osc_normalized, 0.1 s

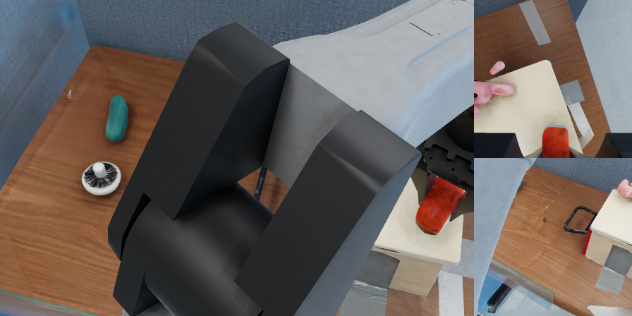R 323 -214 133, 22 -10 -97, -37 -93 1, 26. Camera -11 -97 610, 58 14 -81, 23 -97 0

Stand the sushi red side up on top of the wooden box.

[0.000, 0.000, 0.000, -0.003, 0.004, 0.005, 0.58]
